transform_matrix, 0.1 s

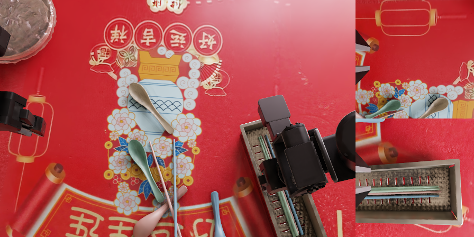R 261 -172 74, -7 -3 -100, 30 -95 1, 21. L 319 302 162, 0 -25 -97, 0 -97 25, 21. Camera 151 17 851, 29 2 -96, 7 -100 0
right matrix: 0.950 0.305 -0.066 0.261 0.303 -0.952 -0.034 -0.172 -0.073 0.013 -0.997 0.074; gripper: 0.021
left matrix: 1.000 -0.002 -0.002 0.319 -0.002 -0.967 -0.254 0.302 -0.002 0.254 -0.967 0.162; gripper: 0.021

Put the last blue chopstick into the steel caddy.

right matrix: 0.966 0.254 -0.049 0.272 0.254 -0.967 -0.013 -0.111 -0.051 0.000 -0.999 0.079; gripper: 0.022
left matrix: 1.000 -0.001 -0.002 0.318 -0.002 -0.967 -0.253 0.302 -0.002 0.253 -0.967 0.162; gripper: 0.022
